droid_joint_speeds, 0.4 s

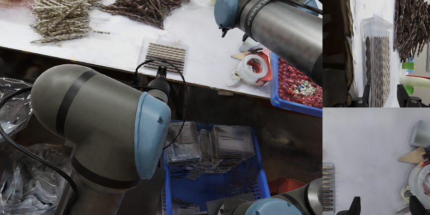R joints -87 -101 -104 -57 87 22, 580 -420 172, 16 -6 -98, -34 -94 0, 70. L joints -125 -144 -109 52 103 -96, 564 -177 37, 88 -32 -34, 32 -12 94, 39. Camera 72 -3 745, 42 -17 -89, -18 -98 10

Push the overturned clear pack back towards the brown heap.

[0.00, 0.00, 0.00, 0.00, 0.00, 0.00, 0.21, 0.01, -0.01, 0.02, -0.01, -0.01, 0.00, 0.55]
